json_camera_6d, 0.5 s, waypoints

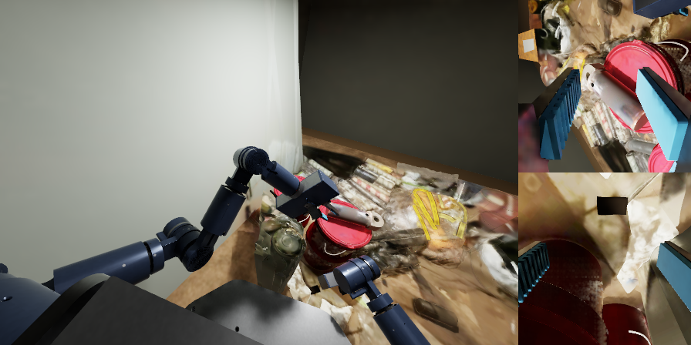R 308 470 722, -4 63 77, -97 16 -18, 70. L 221 131 521, 75 52 41, -66 54 52, 34. Base. Head 18 42. Camera 664, 1 -75 -66
{"right": {"position": [0.308, 0.470, 0.722], "rotation": [0.241, 0.758, -0.606, -0.970, 0.164, -0.181], "gripper": 0.070}, "left": {"position": [0.221, 0.131, 0.521], "rotation": [-0.051, 0.661, -0.749, -0.658, 0.542, 0.523], "gripper": 0.034}, "base": [0.000, 0.000, 0.000], "head": [0.313, 0.730]}

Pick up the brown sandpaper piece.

{"right": {"position": [0.308, 0.495, 0.745], "rotation": [0.241, 0.758, -0.606, -0.970, 0.164, -0.181], "gripper": 0.070}, "left": {"position": [0.222, 0.131, 0.522], "rotation": [-0.052, 0.661, -0.748, -0.657, 0.542, 0.525], "gripper": 0.034}, "base": [0.000, 0.000, 0.000], "head": [0.311, 0.730]}
